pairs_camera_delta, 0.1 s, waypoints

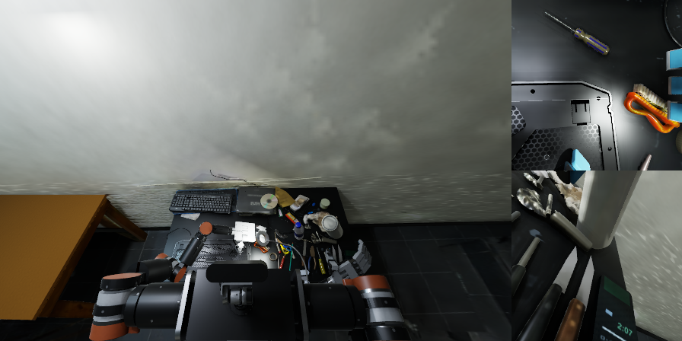R 465 450 1088, 5 -20 98, -100 -1 5, 141, tips -102 -34 149, -164 -200 127, -135 -219 125, -105 -237 123. L -50 447 1161, -19 56 81, 85 -31 42, 112, tips -103 45 145, -138 176 141, -110 194 139, -79 206 138. Camera 1253, -3 -63 -78

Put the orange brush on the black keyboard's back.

R: grip=+1 thumb thumb_x=+0 thumb_y=+0 thumb_z=+0 middle middle_x=+0 middle_y=+0 middle_z=+0 ring ring_x=+0 ring_y=+0 ring_z=+0 | L: position x=+2 y=+10 z=+14 rotation rx=+0.1 ry=+0.0 rz=-0.1 grip=+3 thumb thumb_x=+0 thumb_y=+1 thumb_z=+0 index index_x=+0 index_y=+0 index_z=+0 middle middle_x=+0 middle_y=+0 middle_z=+0 ring ring_x=+0 ring_y=+0 ring_z=+0
